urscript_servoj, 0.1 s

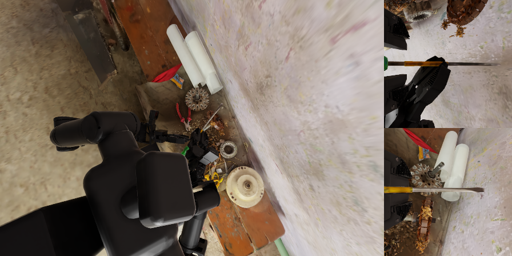R joints 4 -18 45 -135 -53 48 -35, 273 150 185, 50 69 -52, 54 -72 -44, 9. L joints 52 20 -2 -106 74 3 -59, 197 149 151, 80 -57 18, -33 -16 93, 39. Camera 164 18 1130, 8 17 -98, 90 -43 0
servoj([0.0669, -0.3112, 0.7875, -2.3520, -0.9245, 0.8334, -0.6070]) # right
rq_move(226) # right
servoj([0.9073, 0.3513, -0.0347, -1.8435, 1.2879, 0.0603, -1.0298]) # left
rq_move(133) # left

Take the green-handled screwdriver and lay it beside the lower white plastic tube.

rq_move(255) # right
servoj([0.8737, 0.3316, -0.0595, -1.8753, 1.2811, 0.0708, -0.9671]) # left
rq_move(136) # left
